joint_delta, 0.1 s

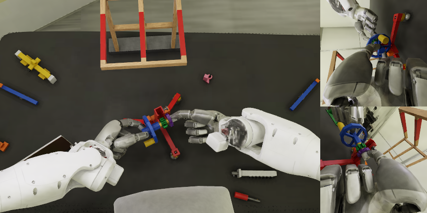R joints 85 -42 -23 93 31 -8 -19, 440 3 124, 5 100 -1, 0 1 100, 16, tips -46 -79 194, -44 -102 195, -28 -73 100, -8 -77 94, 10 -85 84. L joints 90 -61 -28 121 -12 -39 -16, 394 82 126, 16 -88 -45, 54 46 -70, 15, tips -45 82 190, -47 108 191, -28 77 99, -7 79 94, 11 85 83. Camera 170 35 1015, 32 1 -95, 2 -100 0

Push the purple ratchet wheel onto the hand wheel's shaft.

R500500500500500500501484i500500500m500500500 L500500500500500500500485t500500500i500500500r500500500
